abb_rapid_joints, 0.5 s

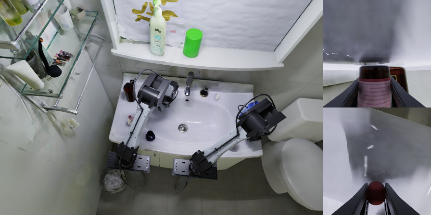R joints -53 130 72 -27 3 21, 229 -476 29, 1 -10 -100, -96 -28 2, 24. L joints -22 145 84 -28 -51 93, 429 125 31, 30 71 -63, -91 41 3, 38. Camera -174 -3 1031, 48 3 -88, 10 -100 2
T_ROB_R: MoveAbsJ [-52.7,130.5,72.0,-27.0,2.7,20.9], vmax, fine, tool0;
T_ROB_R: g_MoveTo 24.0;
T_ROB_L: MoveAbsJ [-22.0,145.3,84.1,-28.1,-50.8,93.4], vmax, fine, tool0;
T_ROB_L: g_MoveTo 37.9;

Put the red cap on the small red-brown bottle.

T_ROB_R: MoveAbsJ [-51.7,111.8,70.7,-48.2,-10.1,-23.2], vmax, fine, tool0;
T_ROB_R: g_MoveTo 12.3;
T_ROB_L: MoveAbsJ [-25.3,133.5,88.1,-73.2,-24.9,36.6], vmax, fine, tool0;
T_ROB_L: g_MoveTo 18.1;
